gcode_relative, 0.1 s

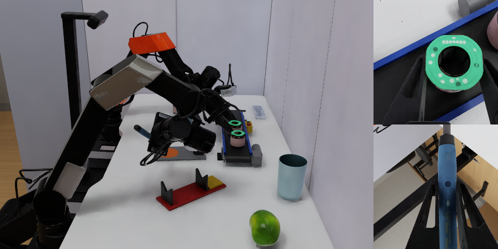R 223 -145 120, -43 74 -51, -18 -62 -76, 15. L 472 61 63, 70 -40 -59, -49 -87 0, 43. Camera 354 -1099 573, -3 92 -40, 100 4 0

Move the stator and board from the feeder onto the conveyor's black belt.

T1 G91 G1 X0.0 Y0.0 Z0.0 A0.0 B0.0 C0.0 S0.0
T2 G91 G1 X0.0 Y-0.5 Z-0.9 A0.0 B0.0 C0.0 S32.2
